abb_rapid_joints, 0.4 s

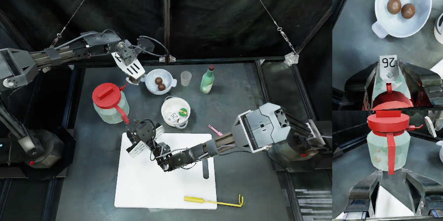R joints 9 45 -3 78 -59 -49, 78 141 75, 74 64 -21, 66 -75 0, 34. L joints 38 11 7 0 64 -3, 262 137 118, 7 -10 -99, -77 -64 1, 35. Camera -223 11 811, 44 0 -90, -3 -100 -1
T_ROB_R: MoveAbsJ [9.0,44.6,-3.3,78.4,-59.4,-49.1], vmax, fine, tool0;
T_ROB_R: g_MoveTo 33.9;
T_ROB_L: MoveAbsJ [37.9,11.5,7.1,0.3,63.9,-2.6], vmax, fine, tool0;
T_ROB_L: g_MoveTo 35.0;

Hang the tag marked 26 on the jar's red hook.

T_ROB_R: g_MoveTo 33.8;
T_ROB_L: MoveAbsJ [38.1,10.3,8.8,0.2,62.8,-3.2], vmax, fine, tool0;
T_ROB_L: g_MoveTo 0.0;
